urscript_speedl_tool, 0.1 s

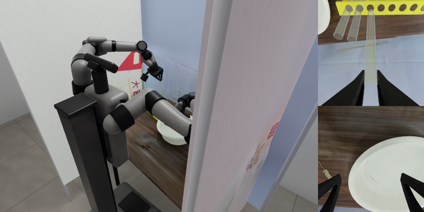R 112 742 871, 2 100 -1, -74 2 67, 89. L 5 611 1211, 35 90 24, -57 1 82, 18. Camera 909, 0 56 83, 100 0 0

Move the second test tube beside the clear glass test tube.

speedl(in_tool([0.000, 0.000, 0.000, 0.00, 0.00, 0.00]), a=5) # right
rq_move(3) # right
speedl(in_tool([0.013, -0.008, 0.015, 0.00, 0.00, 0.00]), a=5) # left
rq_move(218) # left
